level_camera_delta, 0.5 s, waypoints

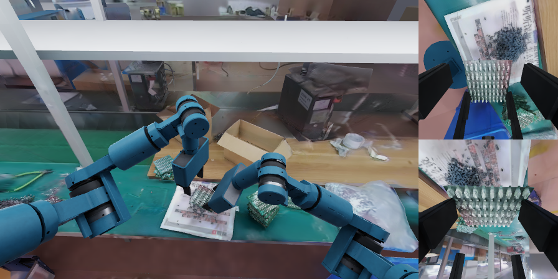R 8 591 394, -47 85 25, -46 1 -89, 69. L -54 550 424, 0 100 0, 47 0 89, 72. Base. Camera 746, 0 64 77, 100 0 0

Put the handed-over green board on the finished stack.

R630511516499526501476 L500500500 B500500502
